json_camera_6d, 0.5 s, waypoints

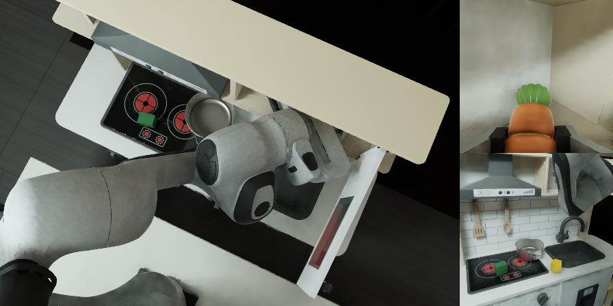R 201 -66 786, 84 -29 46, 39 91 -14, 36. Camera 1055, 0 -16 -99
{"arm": {"position": [0.201, -0.066, 0.786], "rotation": [0.377, -0.298, -0.877, 0.390, 0.910, -0.142], "gripper": 0.036}}

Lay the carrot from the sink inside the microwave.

{"arm": {"position": [0.200, -0.065, 0.788], "rotation": [0.380, -0.300, -0.875, 0.390, 0.910, -0.143], "gripper": 0.049}}
